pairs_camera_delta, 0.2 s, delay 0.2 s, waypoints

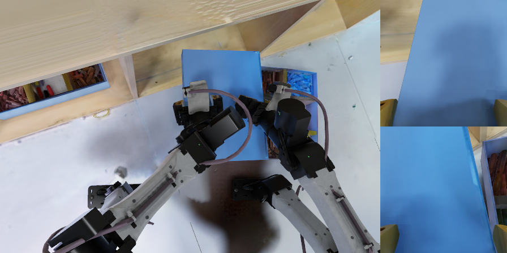R 190 -77 709, -25 -63 74, 91 11 40, 76. L 20 -73 683, -7 -63 77, 99 -17 -4, 77. Camera 784, 18 -10 -98

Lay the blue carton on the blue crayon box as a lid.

R: position x=+31 y=+16 z=+0 rotation rx=-0.3 ry=-6.1 rz=-5.9 grip=+1 | L: position x=+84 y=+16 z=+5 rotation rx=-2.1 ry=+5.6 rz=+3.5 grip=-1
